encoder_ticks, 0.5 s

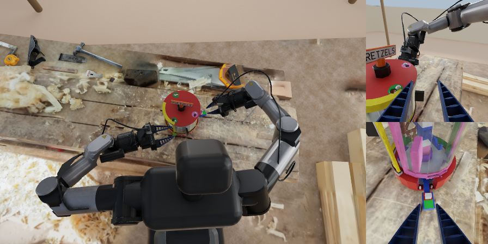R joints -68 -59 76 -62 37 -64 -16, 428 -136 68, -6 74 -67, 98 16 8, 26. L joints 1 81 -23 -131 -9 -33 21, 266 68 243, 24 -97 -7, -97 -24 9, 41. Camera -14 33 1271, 30 -2 -95, -5 -100 1
1279,1372,2914,1343,2465,1321,1867,26,2056,2968,1785,561,1946,1674,2290,41

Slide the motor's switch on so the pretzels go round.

1279,1372,2914,1343,2465,1321,1867,26,1758,2873,1691,755,1689,1628,1998,40
